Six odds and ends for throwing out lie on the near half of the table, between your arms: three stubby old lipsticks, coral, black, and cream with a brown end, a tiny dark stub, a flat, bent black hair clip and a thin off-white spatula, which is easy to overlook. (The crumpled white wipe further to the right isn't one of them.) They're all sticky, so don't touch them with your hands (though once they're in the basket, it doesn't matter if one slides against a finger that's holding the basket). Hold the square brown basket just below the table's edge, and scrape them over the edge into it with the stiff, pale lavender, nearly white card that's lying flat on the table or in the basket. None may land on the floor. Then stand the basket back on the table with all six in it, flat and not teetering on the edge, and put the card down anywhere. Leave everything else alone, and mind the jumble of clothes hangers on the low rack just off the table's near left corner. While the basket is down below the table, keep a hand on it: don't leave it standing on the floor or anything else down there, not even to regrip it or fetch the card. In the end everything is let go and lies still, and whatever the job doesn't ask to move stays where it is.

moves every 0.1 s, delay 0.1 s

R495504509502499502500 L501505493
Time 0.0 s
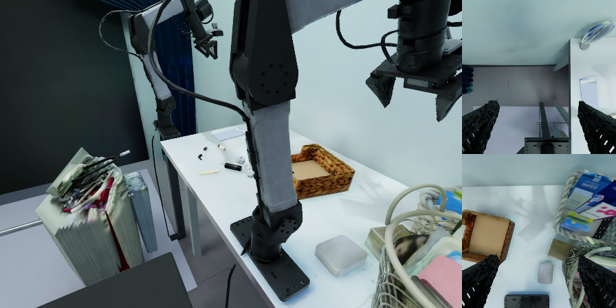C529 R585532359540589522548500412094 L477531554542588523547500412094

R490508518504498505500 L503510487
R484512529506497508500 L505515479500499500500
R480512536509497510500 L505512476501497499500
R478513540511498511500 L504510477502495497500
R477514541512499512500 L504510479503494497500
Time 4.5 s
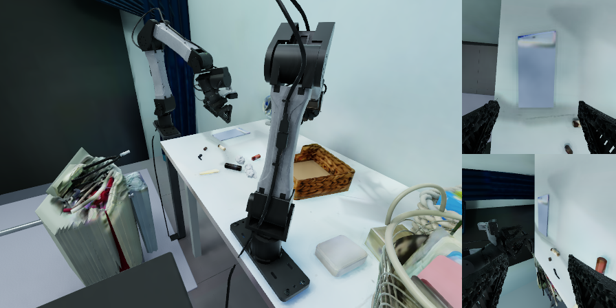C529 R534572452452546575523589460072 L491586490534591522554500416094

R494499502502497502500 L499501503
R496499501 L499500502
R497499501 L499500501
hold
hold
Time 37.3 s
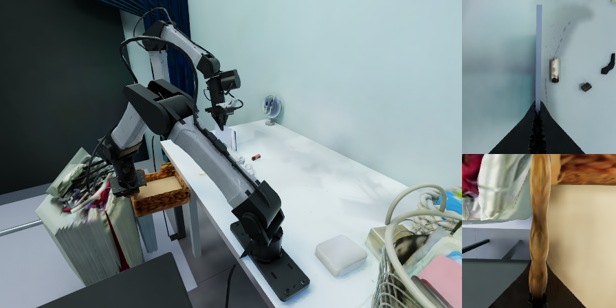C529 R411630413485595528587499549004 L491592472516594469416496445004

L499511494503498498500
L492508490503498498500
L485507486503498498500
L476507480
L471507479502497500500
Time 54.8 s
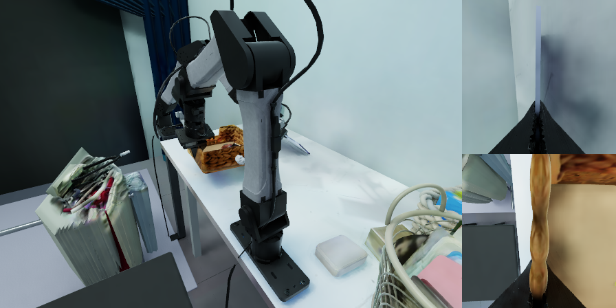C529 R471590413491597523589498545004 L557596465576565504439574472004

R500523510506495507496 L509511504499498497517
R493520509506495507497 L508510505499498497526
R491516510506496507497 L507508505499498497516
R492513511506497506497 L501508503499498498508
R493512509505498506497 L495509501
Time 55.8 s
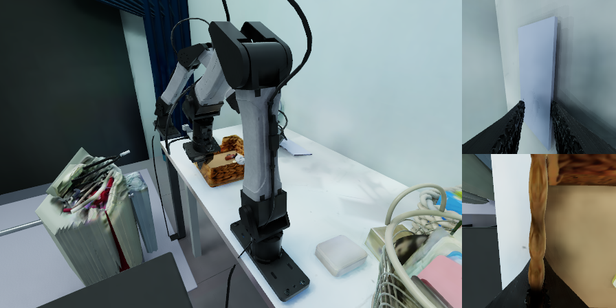C529 R473600416488596526588498548013 L553602464575566504437574474035

R497502501501498504515 L491468495497497495500
R498491499500499503508 L495461497497496495500
R499479499 L496460500498496497500
R498465498 L496462501499496498500
R498452499 L497461500499497498500
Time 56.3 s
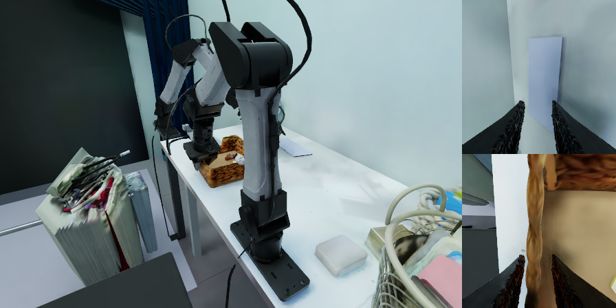C529 R473600417487596527587498549034 L550595462577564503439575473035

R498443499501499503500 L499456499499497498500
R499442496 L500452498498497497500
R501448492 L500453497498497497500
R502453490497500501500 L499458498498497497500
R503467489497500501500 L498468500499497498500
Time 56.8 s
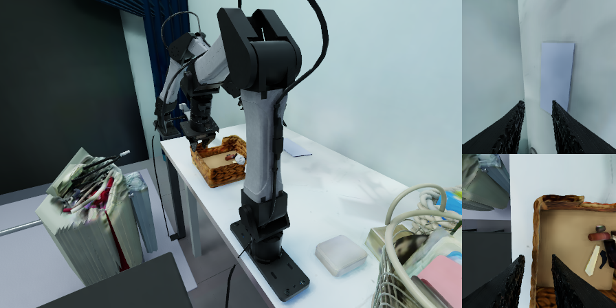C529 R472583419485594530587498549034 L551585461577564503439575473035

R504478489497500501500 L498476501499497498500
R503485489 L498481501499496498500
R502486492 L499480501498496497500
R500485494 L500479500498497496500
R500485496 L501478500498497496500
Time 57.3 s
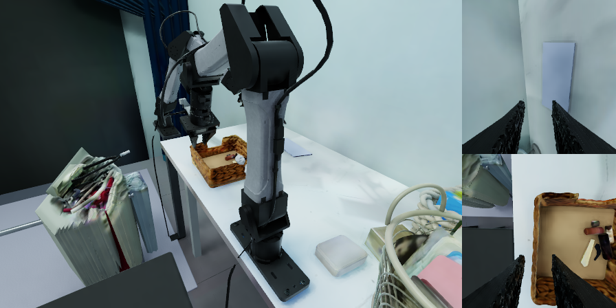C529 R473580418487595527587498549034 L550583461576565505438574474035

R499486497 L501480499498497496500
R499490498 L502485499498498497500
R500496499 L500494500
L499501501
L499504501
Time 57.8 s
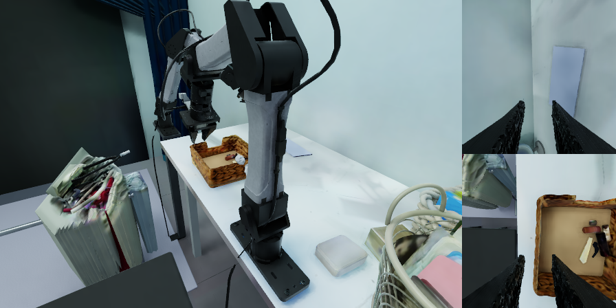C529 R472576417484595528587500549034 L550577461579562505442576470035

L499504501
L500503501
L500503501
L500503501
L500503501
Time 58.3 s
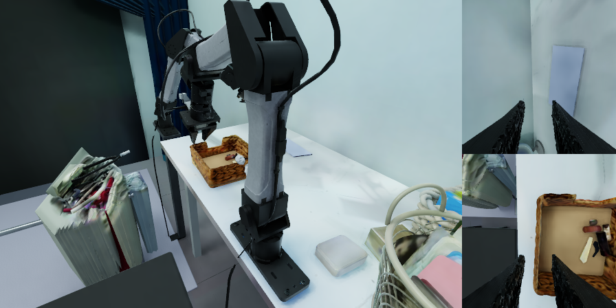C529 R473576417484595527587500549034 L550577461578562505442576470035

L500503501
L500503501
L500503500
L500503500
L500503500
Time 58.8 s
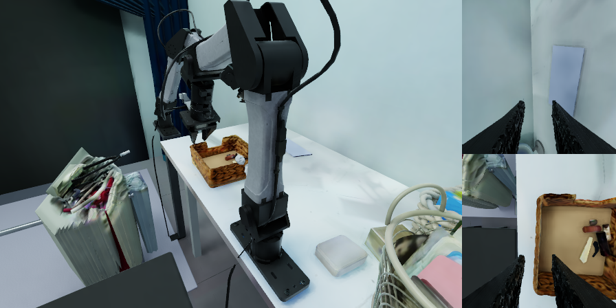C529 R473576417484595527587500549034 L550577461578562505442576470035

L500503500
L499502500
L499502499
L499502500
L500503500
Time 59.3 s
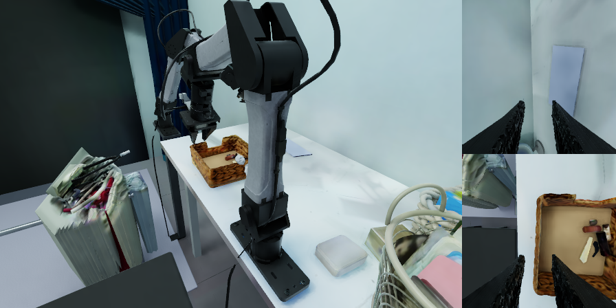C529 R473576417484595527587500549034 L550577461578562505442576470035

L500502500
L499502500
L499502499
done
